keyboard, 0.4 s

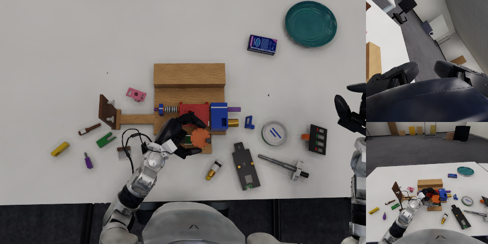R 302 470 162, -80 4 60, 30 -84 46, 21, tips -19 65 119, -19 102 118, -53 46 56. L 49 732 120, 95 28 -14, 18 -9 98, 54, tips 12 52 125, 16 122 124, 51 52 62. Camera 832, 0 98 22, 100 0 0

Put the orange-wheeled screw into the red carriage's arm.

R> z6 L> r1 x15
